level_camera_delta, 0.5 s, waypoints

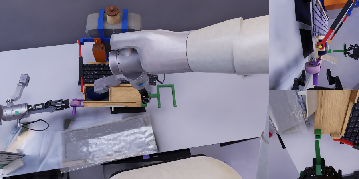R 48 632 244, 24 97 2, -3 -1 100, 11. L -288 734 243, 92 30 27, 31 -95 -1, 51. Camera 848, 0 92 39, 100 0 0

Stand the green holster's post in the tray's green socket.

R493499501501502499489 L500500500500500500501
